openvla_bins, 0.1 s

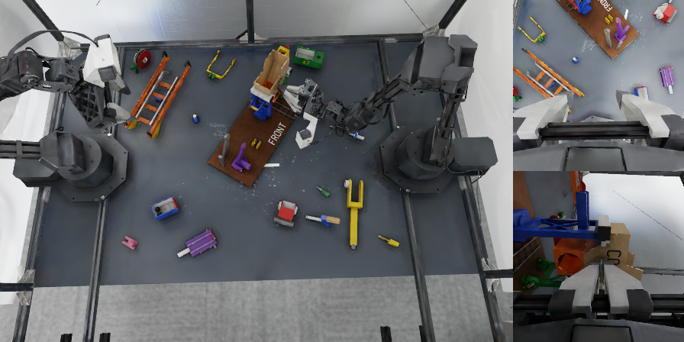R 72 -230 945, -86 -48 17, -5 -25 -97, 0. L -283 -143 752, 49 13 86, 27 92 -30, 62. Camera 968, -1 -30 -95

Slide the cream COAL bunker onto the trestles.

127 128 128 128 128 129 3 128 128 128 128 128 128 255
